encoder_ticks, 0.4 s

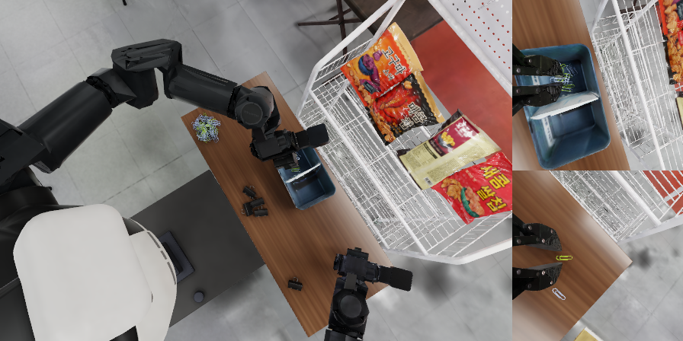R joints -53 -55 71 -94 -139 -1 -74, 490 -334 52, 20 -21 -96, -74 -67 0, 21. L joints -70 25 -76 -81 122 51 58, 514 33 106, 31 -13 -94, -38 -92 0, 8. Camera 303 -63 1002, 10 15 -98, 83 -56 0
1450,1425,2856,975,468,2036,1201,21,1252,2333,1180,1128,3440,2629,2709,8

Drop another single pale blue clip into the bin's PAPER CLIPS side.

1454,1433,2859,1001,474,2046,1220,21,1254,2333,1184,1126,3443,2625,2717,21
